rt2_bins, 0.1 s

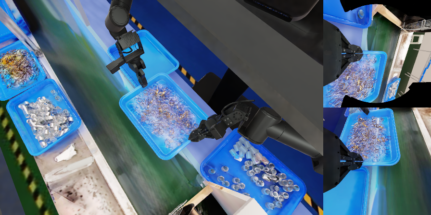R 284 -306 78, 4 34 -94, -7 -94 -34, 3. L 305 58 83, 63 -25 -74, -7 -96 27, 3. Camera 529 103 866, -27 -29 -92, -74 68 0

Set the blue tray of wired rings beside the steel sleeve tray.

0 112 136 127 128 128 128 255 112 136 127 128 128 128 255
